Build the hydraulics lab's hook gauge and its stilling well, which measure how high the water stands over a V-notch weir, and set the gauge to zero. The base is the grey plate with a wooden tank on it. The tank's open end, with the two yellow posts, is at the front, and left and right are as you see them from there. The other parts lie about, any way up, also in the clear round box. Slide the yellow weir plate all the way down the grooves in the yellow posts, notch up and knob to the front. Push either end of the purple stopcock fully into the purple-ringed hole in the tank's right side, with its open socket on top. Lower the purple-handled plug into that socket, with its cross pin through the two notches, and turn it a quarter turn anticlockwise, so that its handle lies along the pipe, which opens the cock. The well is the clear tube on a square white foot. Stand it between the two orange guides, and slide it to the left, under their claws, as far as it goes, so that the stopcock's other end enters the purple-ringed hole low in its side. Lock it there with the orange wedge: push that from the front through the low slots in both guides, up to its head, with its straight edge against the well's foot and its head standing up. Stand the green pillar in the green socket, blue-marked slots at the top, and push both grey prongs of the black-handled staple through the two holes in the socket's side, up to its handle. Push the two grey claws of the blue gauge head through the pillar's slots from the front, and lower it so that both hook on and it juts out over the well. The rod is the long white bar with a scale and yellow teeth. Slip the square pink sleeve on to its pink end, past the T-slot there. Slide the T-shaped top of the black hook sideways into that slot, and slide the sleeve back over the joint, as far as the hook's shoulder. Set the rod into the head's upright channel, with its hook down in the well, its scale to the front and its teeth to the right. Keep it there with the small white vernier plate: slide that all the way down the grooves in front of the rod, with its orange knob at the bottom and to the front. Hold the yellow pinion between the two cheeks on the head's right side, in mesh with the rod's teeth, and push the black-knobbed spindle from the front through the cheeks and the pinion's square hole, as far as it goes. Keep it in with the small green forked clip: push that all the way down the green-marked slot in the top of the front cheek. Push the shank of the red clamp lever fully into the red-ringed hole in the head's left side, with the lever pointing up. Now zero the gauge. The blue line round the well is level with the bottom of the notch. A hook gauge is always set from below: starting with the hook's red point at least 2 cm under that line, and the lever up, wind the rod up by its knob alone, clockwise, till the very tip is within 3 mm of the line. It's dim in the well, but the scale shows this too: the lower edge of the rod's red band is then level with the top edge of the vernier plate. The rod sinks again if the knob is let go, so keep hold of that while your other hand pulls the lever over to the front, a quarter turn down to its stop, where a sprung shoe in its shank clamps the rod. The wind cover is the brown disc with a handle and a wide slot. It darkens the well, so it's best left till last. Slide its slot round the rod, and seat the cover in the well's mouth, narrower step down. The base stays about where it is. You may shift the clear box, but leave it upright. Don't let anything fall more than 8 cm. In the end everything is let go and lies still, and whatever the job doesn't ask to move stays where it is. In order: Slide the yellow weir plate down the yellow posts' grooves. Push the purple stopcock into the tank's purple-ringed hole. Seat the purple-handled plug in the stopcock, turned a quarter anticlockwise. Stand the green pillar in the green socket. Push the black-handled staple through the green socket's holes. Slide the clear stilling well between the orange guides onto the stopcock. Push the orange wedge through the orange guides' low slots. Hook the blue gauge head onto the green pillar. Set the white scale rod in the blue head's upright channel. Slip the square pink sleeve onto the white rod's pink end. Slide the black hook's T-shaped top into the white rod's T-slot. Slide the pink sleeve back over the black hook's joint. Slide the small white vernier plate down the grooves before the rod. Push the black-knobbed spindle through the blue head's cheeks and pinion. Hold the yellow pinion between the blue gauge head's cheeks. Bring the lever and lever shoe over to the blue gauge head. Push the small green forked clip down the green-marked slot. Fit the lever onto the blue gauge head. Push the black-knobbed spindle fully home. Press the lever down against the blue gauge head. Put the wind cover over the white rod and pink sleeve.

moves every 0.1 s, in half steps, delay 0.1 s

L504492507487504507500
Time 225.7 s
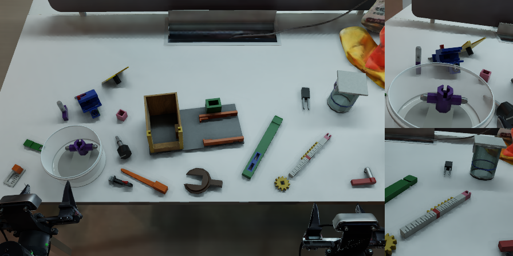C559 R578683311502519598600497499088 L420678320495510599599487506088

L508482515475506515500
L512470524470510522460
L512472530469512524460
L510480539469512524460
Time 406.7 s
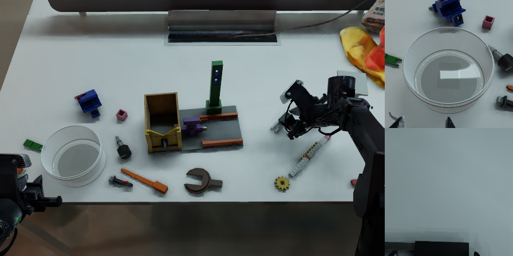C559 R566708384453577544569502572047 L418664318499557582600501500025

R502506508
R506502507
R508502506501502498460
R507502504501502498460
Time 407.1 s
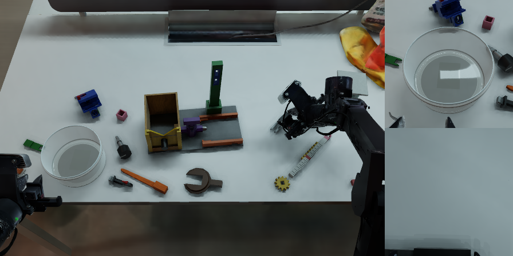C559 R566709385453577544569502572042 L418664318499557582600501500025

R505502505501502498464
R505502503501502498464
R504502501500502500464
R504502499
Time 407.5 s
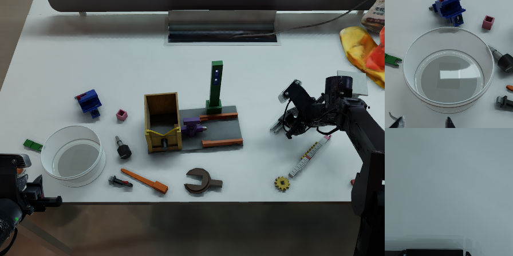C559 R566709386453577544569500572036 L418664318499557582600501500025

hold
hold
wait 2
R503480495 L522500515500502500500
R504458493 L543500530498506500500
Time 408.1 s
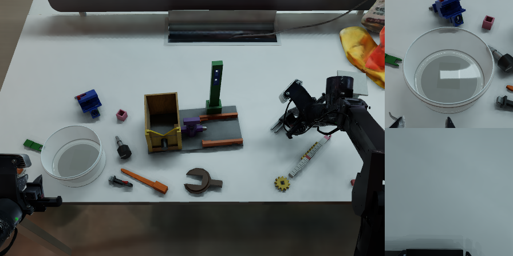C559 R567709386453576545570501572036 L418664318500557582600501500025

R499446494500508500490 L554500542498506500475
R489432507504514499490 L555498546500504500475
R482436511504520499490 L557496547500506500488
R472458513502522501490 L557496547500508500500
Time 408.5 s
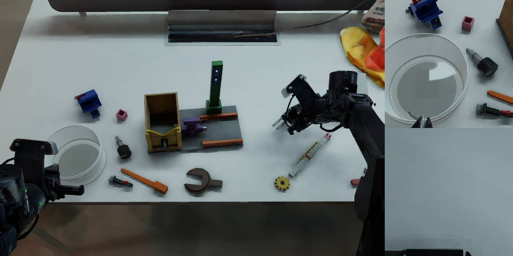C559 R567702385457577546574501567036 L429665326505560580600502493000

R470474518502526501490 L559496547500508500500
R467486523502528501490 L559498547498508500500
R475486517504520501490 L539496533
R478482518504520501490 L539496533500508500500
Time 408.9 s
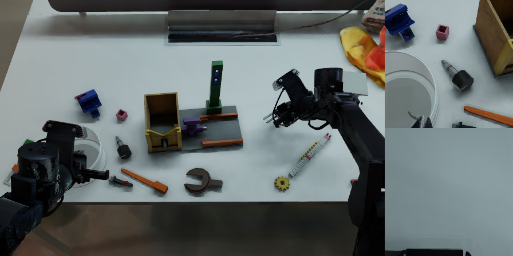C559 R561701387464578551583502556036 L441666334510562578599502486000

R478484518504524501490 L549498539500510500500
R472484521506528500490 L561502546498514500500
R475484517507520502490 L543498530500510500500
R477484516507520502490 L543498530498510499500
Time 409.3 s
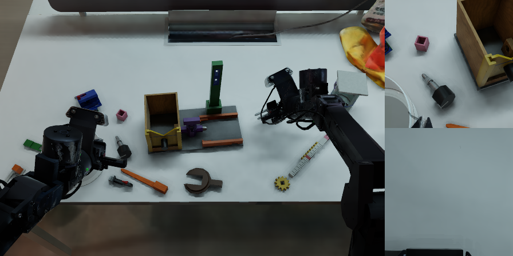C559 R556701389472578555590501544036 L449666341514564576598502480000

R478486518504524501490 L553500538498512500500
R472488519504528501490 L567504543496516501500
R473488517504520501490 L546502527498512500500
R475492517504522501490 L545500530498512499500
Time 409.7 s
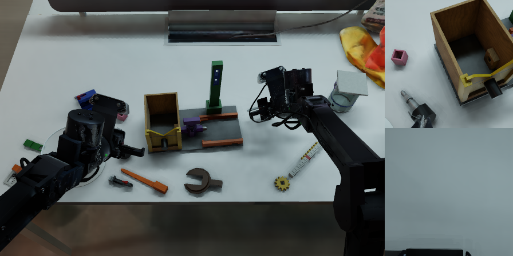C559 R552701390480578559595501531036 L459667348519565573596502472000

R471494518504526501490 L553502536498514500500
R463494518504528501490 L567508543496516501500
R469492514505518503490 L546504527498512500500
R473490509504514501490 L544504528498512500500
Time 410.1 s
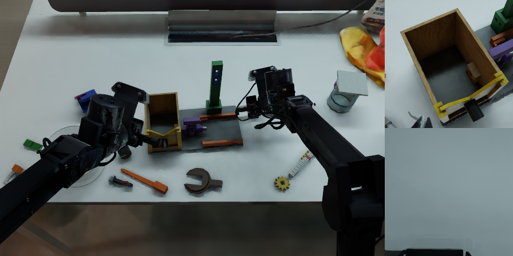C559 R546702392488578561598501518036 L468669355525567570594502465000

R473488507504512501490 L552506534498512500500
R467490506504512499490 L564514542496514501500
R470490503502506501490 L545510524496512501500
R478492503 L543512524498510500500
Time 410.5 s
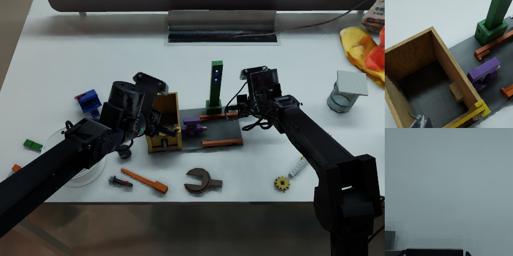C559 R541702392492578562599501512036 L478671363529569567591502459000

R483490504 L546514527498510500500
R483490504 L551520530496510501500
R482490502 L534512518498508500500
R489488505 L523514511498506500500
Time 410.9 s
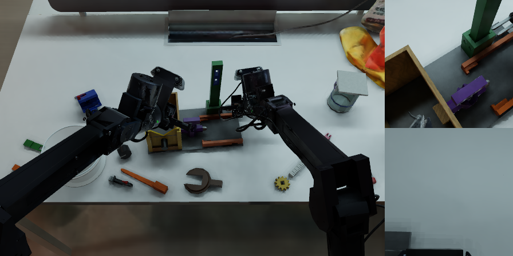C559 R537703392492578562599501511036 L486674368532570564589501454000

R498488507 L518520508498506500500
R500490506 L518522508500506498500
R500490506 L517516508
R500490506 L514508505
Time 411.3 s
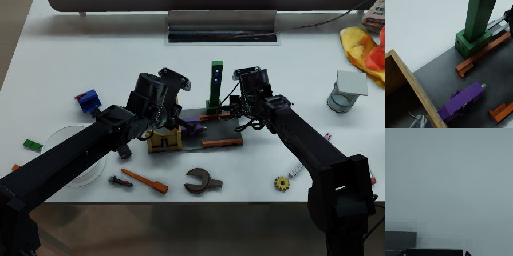C559 R537702392492578562599501511036 L488678370533570563588501452000

R499492504 L508510500
R499494502 L506512499500504500500
R498496500 L503516497
R498496500 L501518498
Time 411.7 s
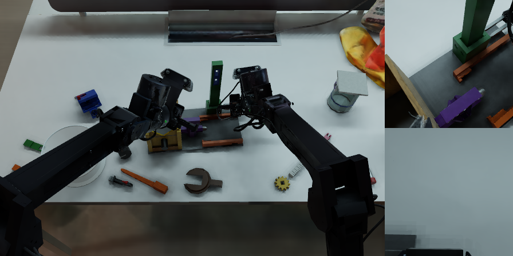C559 R537702393493577563599501510036 L490680371534570563587501451000

L501516498
L501508498
L501504498
hold
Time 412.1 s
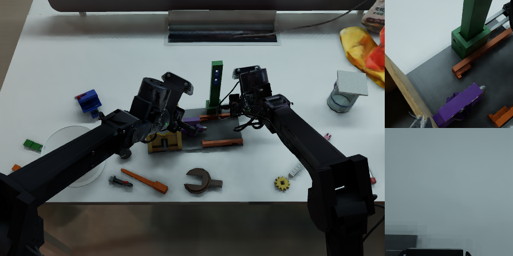C559 R537702393493577563599501510036 L490682371535570562587501451000

hold
hold
hold
hold
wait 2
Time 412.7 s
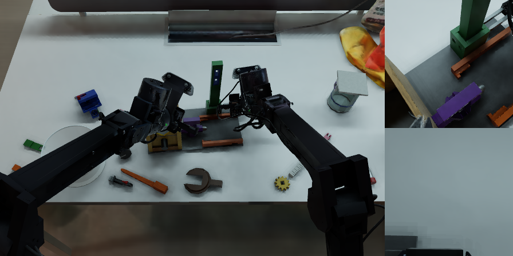C559 R537701393493577563599501510036 L490682371535570562587501450000

hold
L500510500
L500520500
R498500500 L500524500
R496500501 L500522500
R494498500 L500520502
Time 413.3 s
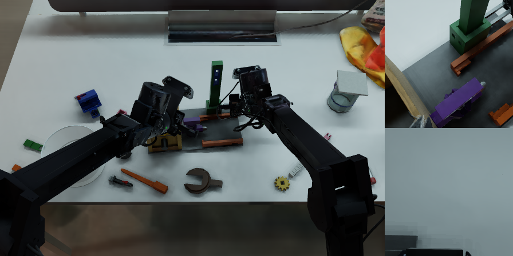C559 R536702393493577563599501510036 L490686370535570562587501450000

R494498500 L500518502
R494498501 L500514500
R494496501 L500514498
R494500501 L499514496
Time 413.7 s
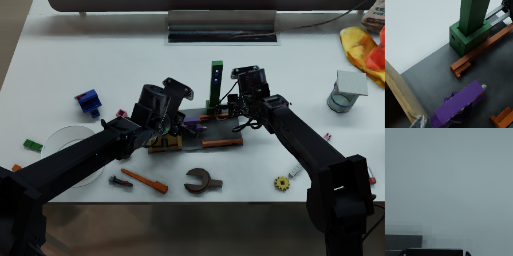C559 R535701393493577563599501510036 L490686371536569563587500450000

R496504501 L499514496
R498508500 L497514497
R498510499 L497514497
R497508497 L499512494
